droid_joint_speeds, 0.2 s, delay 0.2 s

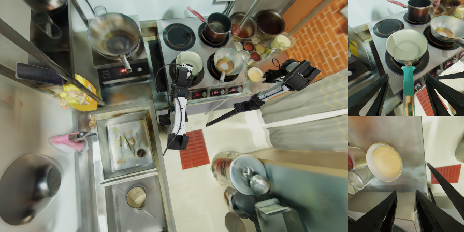R joints -51 91 48 -37 -7 52, 196 -506 368, 20 -5 -98, -95 21 -21, 40. L joints -15 38 37 -38 11 10, 228 205 532, 68 -38 -62, -50 -87 -1, 74. Camera -185 423 1288, 21 -13 -97, -19 -98 9

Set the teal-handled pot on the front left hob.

done
